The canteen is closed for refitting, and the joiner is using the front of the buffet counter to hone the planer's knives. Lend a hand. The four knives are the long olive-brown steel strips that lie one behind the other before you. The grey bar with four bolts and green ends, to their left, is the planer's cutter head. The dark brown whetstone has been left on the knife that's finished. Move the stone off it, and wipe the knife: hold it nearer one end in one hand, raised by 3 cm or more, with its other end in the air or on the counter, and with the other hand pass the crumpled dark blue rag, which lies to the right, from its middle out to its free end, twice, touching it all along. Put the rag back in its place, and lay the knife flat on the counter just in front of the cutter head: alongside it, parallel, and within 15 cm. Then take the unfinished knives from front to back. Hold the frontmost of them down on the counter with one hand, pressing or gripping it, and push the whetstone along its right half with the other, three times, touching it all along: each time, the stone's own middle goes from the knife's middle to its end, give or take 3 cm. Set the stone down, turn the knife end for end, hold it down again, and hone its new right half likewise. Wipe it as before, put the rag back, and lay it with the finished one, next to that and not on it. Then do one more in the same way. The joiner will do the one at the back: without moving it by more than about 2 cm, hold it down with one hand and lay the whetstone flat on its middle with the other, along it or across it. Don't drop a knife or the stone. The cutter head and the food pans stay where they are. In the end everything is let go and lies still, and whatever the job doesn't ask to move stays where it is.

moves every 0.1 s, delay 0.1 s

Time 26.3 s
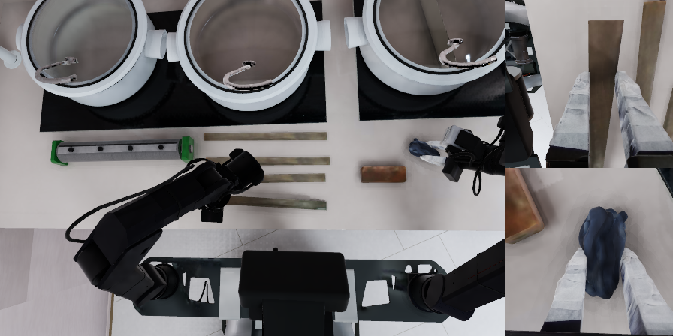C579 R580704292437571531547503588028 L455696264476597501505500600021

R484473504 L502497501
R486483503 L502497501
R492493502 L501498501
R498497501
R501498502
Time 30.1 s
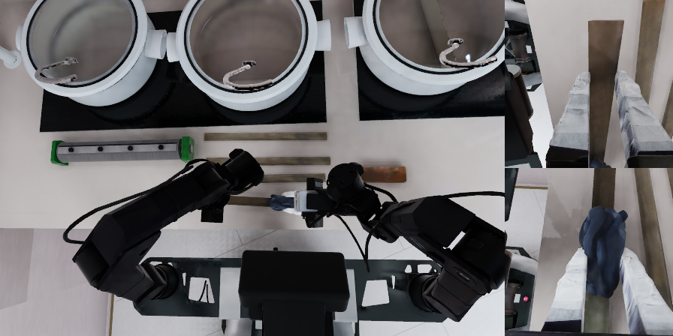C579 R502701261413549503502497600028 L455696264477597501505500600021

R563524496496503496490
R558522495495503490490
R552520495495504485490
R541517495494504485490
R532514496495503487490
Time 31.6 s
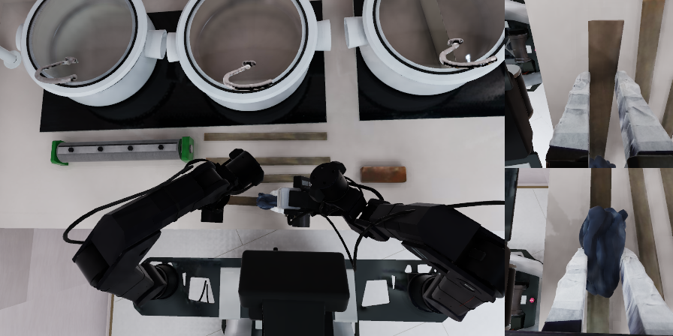C579 R485696262415553504505500600027 L455696264477597501505500600021

R484512500
R492513499
R508514498
R520516496498500497490
R540520494497500496490
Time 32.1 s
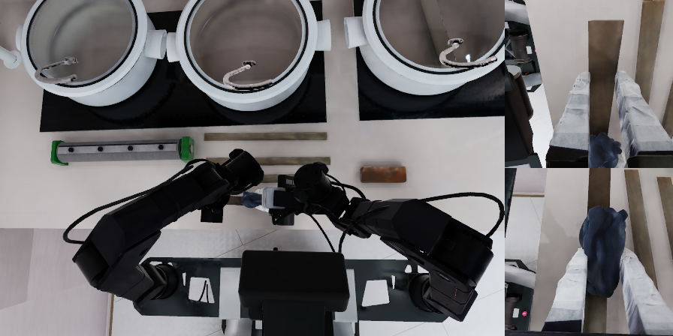C579 R482697262413549504504498600027 L455696263477597501505500600021

R555523496497501495490
R563525497497502495490
R565526496497502495490
R565526496497502496490
R564525495496503495490
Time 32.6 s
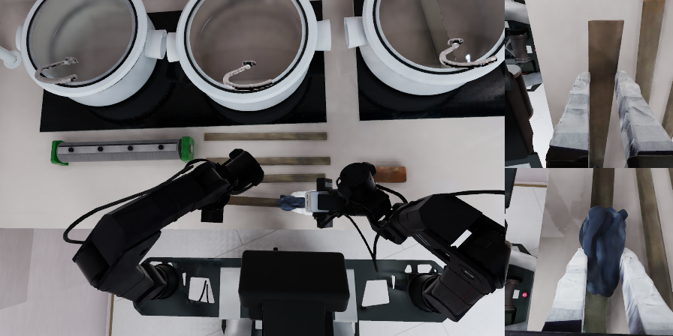C579 R507702261413549504502496600027 L455696264477597501505500600021

R558523495495503490490
R553522494494503485490
R541518494494503485490
R532515496494504486490
R521513496494504490490
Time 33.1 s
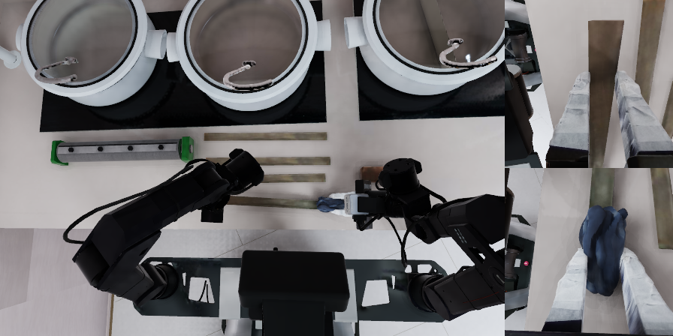C579 R527707260420560504502496600027 L455696264477597501505500600021

R513511497495503493490
R509511497496502495490
R508510497496502495490
R508510497496502496490
R508510497497502496490
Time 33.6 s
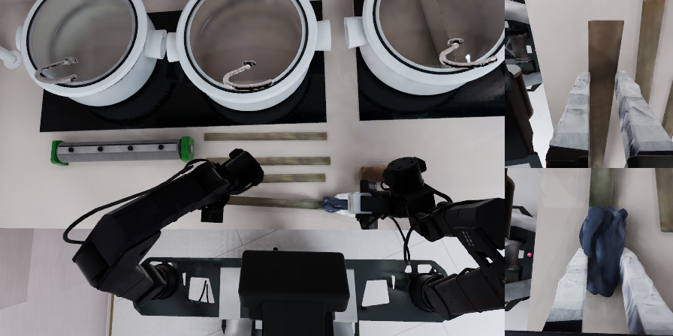C579 R528707260421561504503497600027 L455696264477597501505500600021

R507510497497502496490
R507510496497502496490
R507510497497502496490
R507510497497502496490
R507509497497502496490
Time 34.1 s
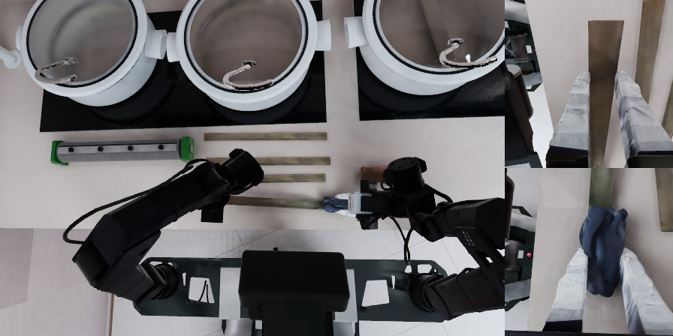C579 R528707260421561504503497600027 L455696264477597501505500600021

R507509497497502496490
R507510497496502496490
R507510497497502496490
R507500497497502496490
R507491497497502496490
R512474502497503496490 L494505500500500492490
R514457511500503499490 L489511501499500484490
R530465532504508500490 L460509505500497487490
R545484542503511500490 L438506510501496492490
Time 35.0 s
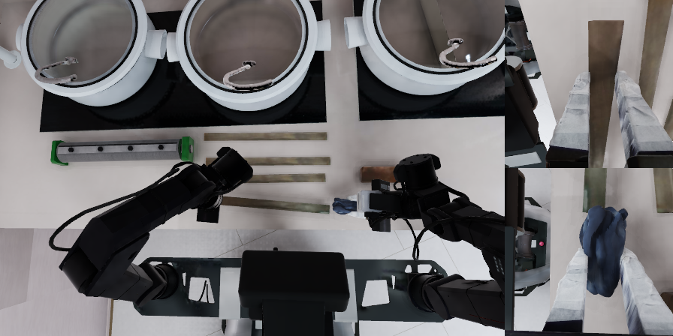C579 R537698262426567505508501600027 L451699264492600500510501600021

R555498544499514498490 L425503511501494496490
R555499545499514498490 L423503511501492497490
R555498545501514499490 L422503511501492498490
R556498545501513499490 L421504511501492499490
R556500544501513499490 L421504510501491499490
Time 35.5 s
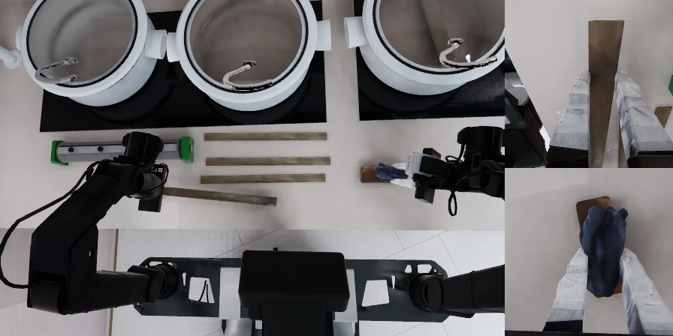C579 R564699281432571519529502596027 L416701271497600501510499600021

R555501544502513500490 L422506509499491499490
R538513531502509500490 L421507510499492499490
R522524519502505500490 L422508509499493498490
R507522507 L423509508498493498490
R502515503 L423510507498494498490
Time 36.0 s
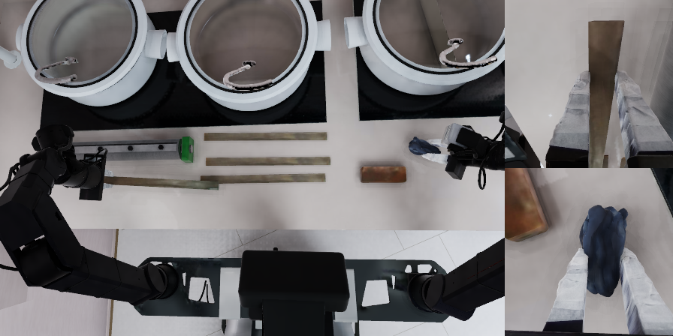C579 R581707293436571527541502591027 L380702278497600502504498600021

R500505502502500501538 L441518506498495498490
R500501502502500500538 L460527504498495497490
R500500501501500500531 L483525500497498497490
R500498502501500500511 L494518499498499498490
R500488502 L500509498499500498514
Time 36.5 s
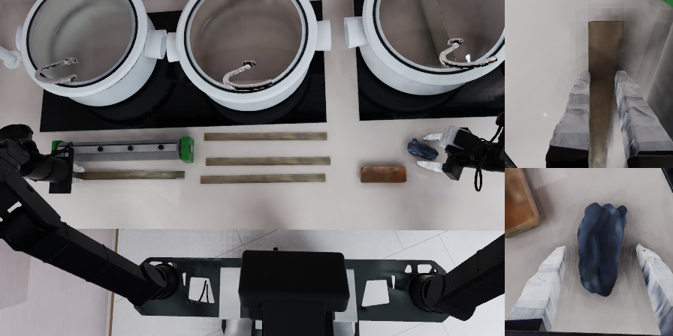C579 R581708293435571528541501591063 L363709281499600500500500600021

R499477503 L500504498499500499509
R500470504 L500502498499500500506
R501469504 L500502498
R501480503 L500502498
R501491504 L500502498
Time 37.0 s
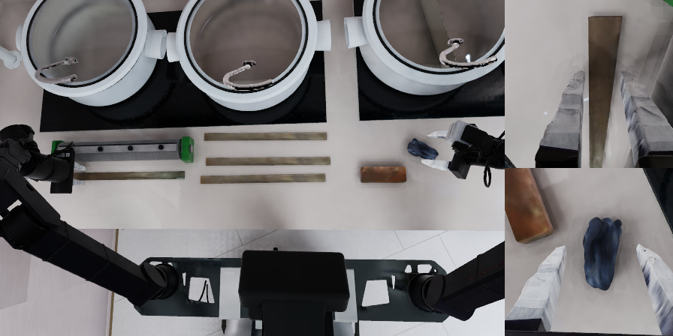C579 R580698293436571528541502591063 L363710281499600500500500600030

R501497503 L500502499
R501498502
R501498502
R501498502
R500498502
hold
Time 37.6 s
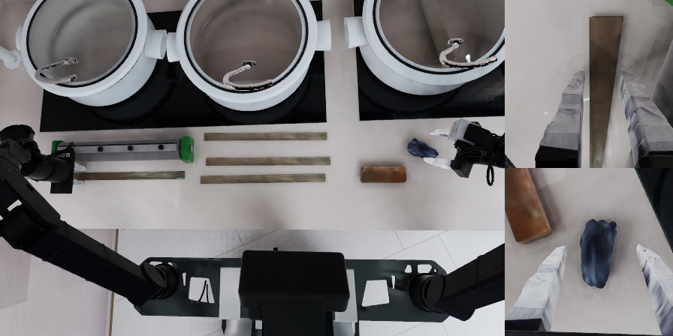C579 R581697293436571529541501591063 L363710281499600500500500600030

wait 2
R494501496500497500500 L500490500
R488502492500494500500 L500479500
R473504481499486499500 L521475500
R459506471499479499500 L541474501
R453507466498476500500 L564483501
